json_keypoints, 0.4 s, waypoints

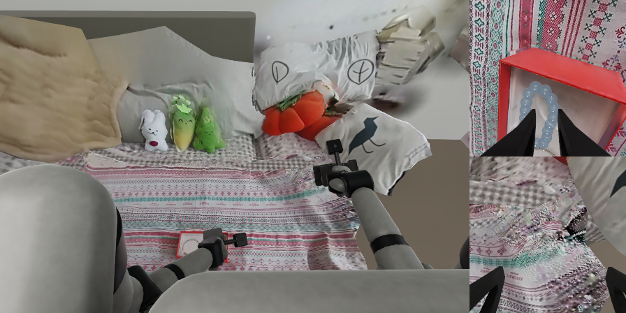R 591 -280 280, 74 -14 -66, 2 -98 22, 89. L 422 126 64, 40 1 -92, -90 -17 -40, 20. Base. Camera 65 58 901, 69 0 -72, -1 -100 0
{"right": {"points": [502.3, -264.0, 359.1, 590.0, -227.1, 267.8, 591.9, -333.4, 291.8]}, "left": {"points": [373.6, 125.1, 174.0, 403.7, 122.7, 56.2, 439.6, 129.5, 71.9]}, "base": [0.0, 0.0, 0.000]}

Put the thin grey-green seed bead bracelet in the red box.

{"right": {"points": [502.3, -264.0, 359.1, 590.0, -227.1, 267.9, 592.0, -333.4, 291.9]}, "left": {"points": [372.3, 111.6, 201.2, 410.7, 107.1, 86.6, 437.8, 112.4, 99.5]}}
